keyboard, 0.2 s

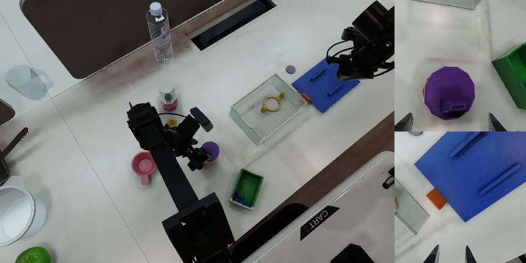R 405 625 409, -9 99 11, 100 9 -4, 21. L 11 686 217, 63 77 9, 53 -34 -78, 61. Camera 772, 0 93 37, 100 0 0

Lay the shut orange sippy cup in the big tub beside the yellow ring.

R> x1 L> a4 f6 s2 i11 e5 l5
